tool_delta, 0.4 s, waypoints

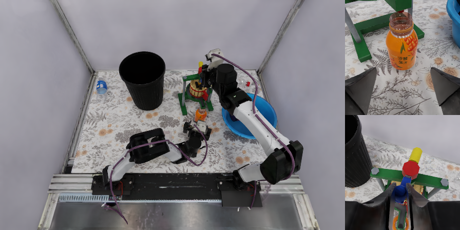R 135 625 591, -33 23 92, 94 -2 34, 18. L 134 886 469, 29 4 96, 96 2 -29, 86. Camera 961, -1 86 51, 100 1 0

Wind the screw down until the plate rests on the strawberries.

R503483517502500501482 L500500500500500501499
